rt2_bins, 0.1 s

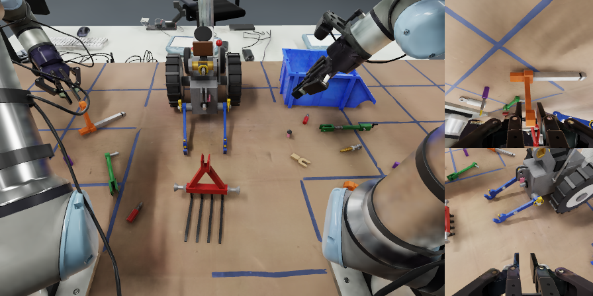R 430 -227 209, 23 54 -81, 93 -37 1, 18. L 578 422 104, -53 -48 -70, 71 -70 -5, 22. Camera -127 -1 562, 71 -5 -70, -5 -100 1

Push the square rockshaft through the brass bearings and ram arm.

0 128 128 128 128 128 127 204 126 126 125 128 128 128 190
